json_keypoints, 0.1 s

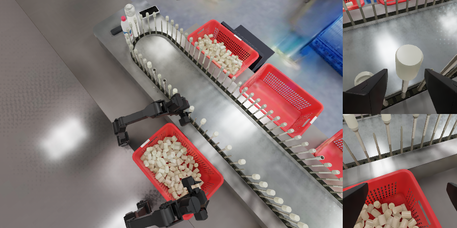R 356 -235 410, 78 0 -63, 0 -100 -1, 86. L 468 198 349, 78 -4 -62, -5 -100 0, 40. Camera 241 -93 1342, 12 29 -95, 93 -36 1
{"right": {"points": [262.0, -235.7, 484.7, 355.7, -182.4, 410.0, 355.3, -288.4, 409.0]}, "left": {"points": [374.6, 203.0, 423.5, 466.9, 168.3, 348.7, 469.8, 228.3, 348.6]}}

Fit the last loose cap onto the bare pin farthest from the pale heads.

{"right": {"points": [261.8, -235.8, 484.8, 355.7, -182.5, 410.2, 355.3, -288.5, 409.3]}, "left": {"points": [328.9, 211.1, 430.1, 422.1, 175.1, 356.3, 424.6, 239.6, 356.1]}}
